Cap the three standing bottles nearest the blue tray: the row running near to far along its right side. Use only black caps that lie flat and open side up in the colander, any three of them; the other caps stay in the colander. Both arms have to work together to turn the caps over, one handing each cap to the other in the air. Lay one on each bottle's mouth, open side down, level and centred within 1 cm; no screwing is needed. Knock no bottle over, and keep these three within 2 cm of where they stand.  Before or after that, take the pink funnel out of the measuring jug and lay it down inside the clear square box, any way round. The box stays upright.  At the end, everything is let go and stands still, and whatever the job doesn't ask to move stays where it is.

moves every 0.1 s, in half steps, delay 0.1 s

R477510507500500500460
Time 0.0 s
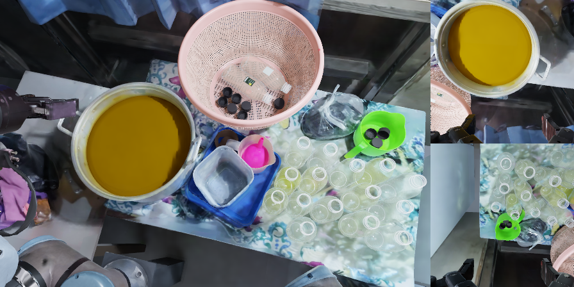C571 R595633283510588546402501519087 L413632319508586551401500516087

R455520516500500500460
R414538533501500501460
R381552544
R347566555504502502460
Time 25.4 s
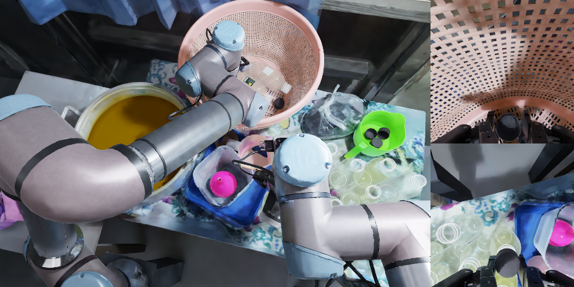C571 R522689279500600500413500549032 L484733362486599493478504598039

R500498500500500500520
R500478500500500500517 L503476500500500500469
R500458500 L507458502500500500469
R501426504 L511420503500500500469
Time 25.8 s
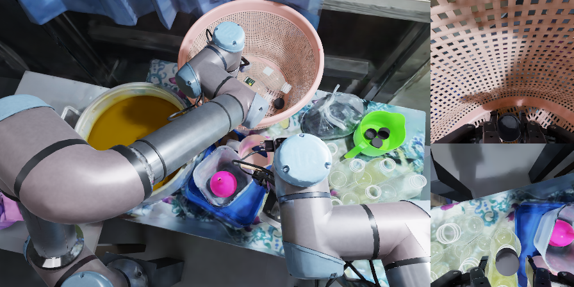C571 R522689279500600500413500549051 L484732362485599494478503598031

R501398507 L517388506
R507384540495500518500 L517350506499498496490
R514378571490500536500 L517320506499496493490
R518396597483500562500 L515302505496486471490
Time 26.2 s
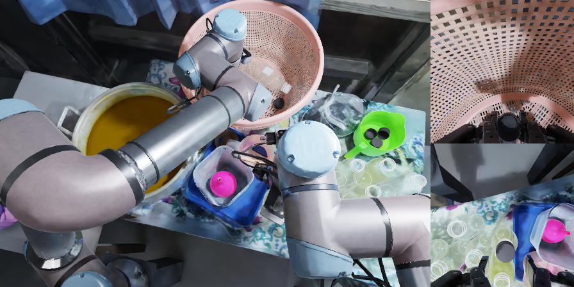C571 R522678281498600499413498549051 L485720363486599494478503597031

R522416613478500580500 L515290502492474453490
R522432616475502594500 L516298491490464433490
R522444613473502601500 L519308482488456419490
R522450610474502605500 L524326467488452410490
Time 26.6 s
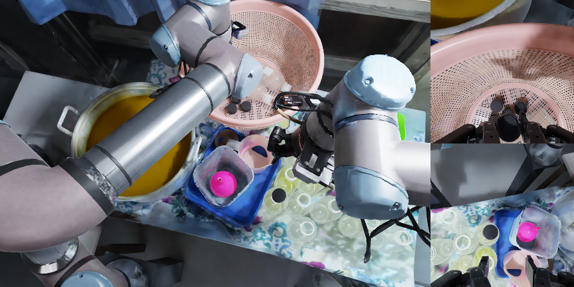C571 R524668293468594489416478550051 L487697363503600491470510595031

R521454606473504606500 L529340455487450406490
R521454603474504608500 L534356439487450403490
R522456602473504606500 L537366431486448402490
R524456603473504606500 L541376417487448400490
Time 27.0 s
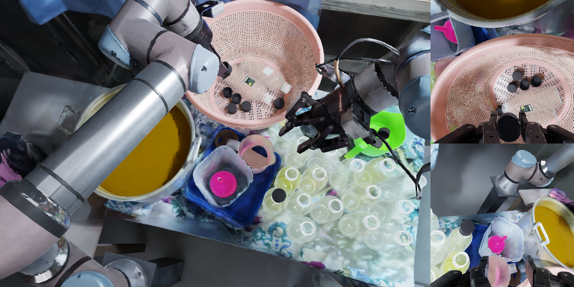C571 R526663304435574480430453554051 L490679359537592491459525588031

R524456603473504606500 L542382407487448400490
R518452608471504608500 L546386387487450400490
R512448614471504608500 L550386371486452402490
R470438603470504603500 L549392363487460414490
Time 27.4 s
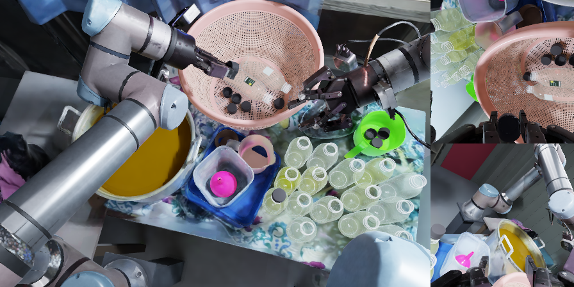C571 R528658315410535473456434561051 L496665350573569500455547576031

R432430592472504599500 L550398356489466426490
R396436555478504574500 L543414372491476446490
R373444524485504552500 L535430393495484464490
R374456501490502531500 L522454429497492479490
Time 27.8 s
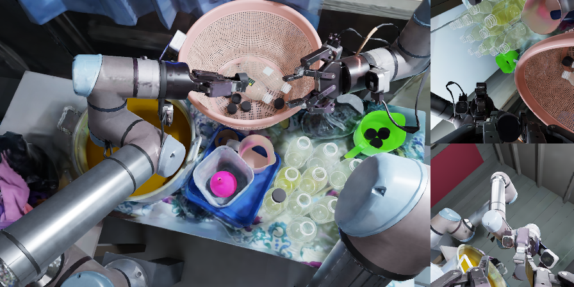C571 R522650327405488472489430570051 L503651332591539513463566566031

R379464486495502515500 L513472458498496489490
R402474481497500508500 L507486478
R422480482 L503494489
R448484485 L502496496
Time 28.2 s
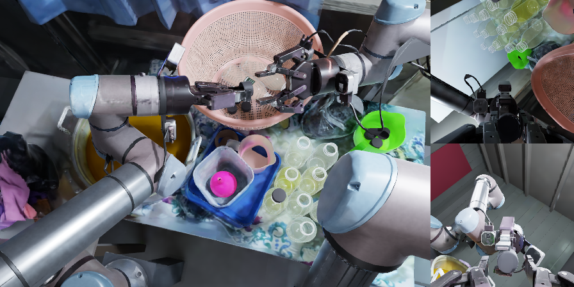C571 R509646327406478474496431572051 L505647326593533515466569564031

R468488489
R482492492
R490494495
R494496497
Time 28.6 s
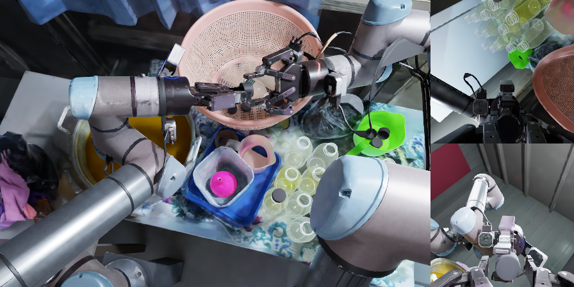C571 R503644326406477474496431573051 L505647325593532515466569564031

R496496498
R499496499
R499496499
R499496499
R499496499
R499496499
R499496499
R499496499
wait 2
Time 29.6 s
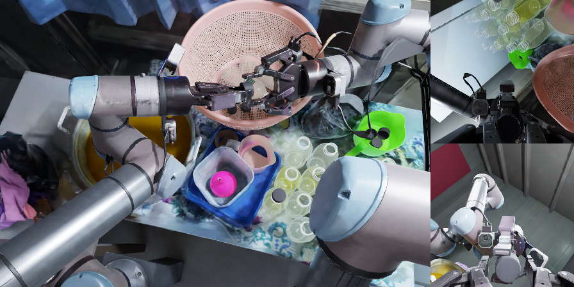C571 R503644325406477474496431573051 L505646325593532515466569564031

hold
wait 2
R500502500500500500460
R500502500500500500460
R500502500500500500460
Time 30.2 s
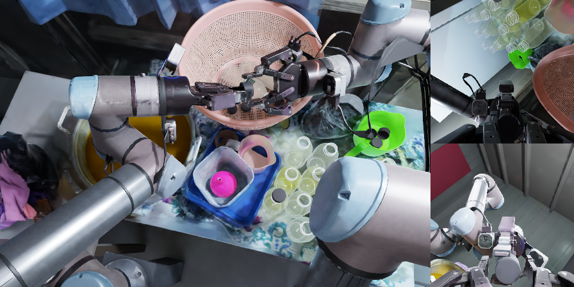C571 R503644325406477474496431573051 L505646325593532515466569564031

hold
R500502500500500500461
R500502500500500500468
R500502500500500500468
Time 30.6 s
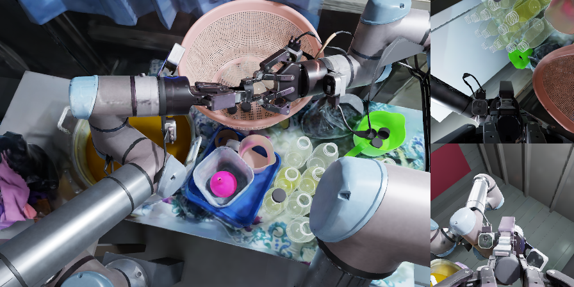C571 R503644325406477474496431573032 L505646325593532515466569564031

R500502500500500500468
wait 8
L500500500500500500514
L500500500500500500509
R514502503 L500500500500500500509
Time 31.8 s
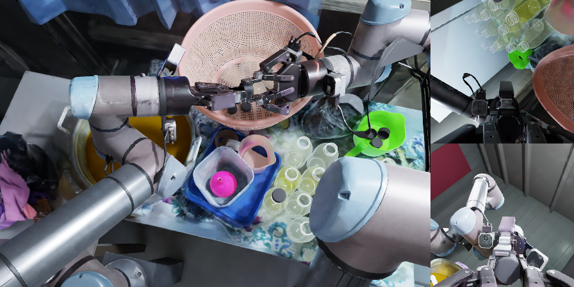C571 R503644325406477474496431572032 L505647325593533515466569564031

R527506508 L500500500500500500509
R559514517500500494490 L476496495500500500509
R585522525503500489490 L452490489
R607534519510500464490 L427508515501502504500
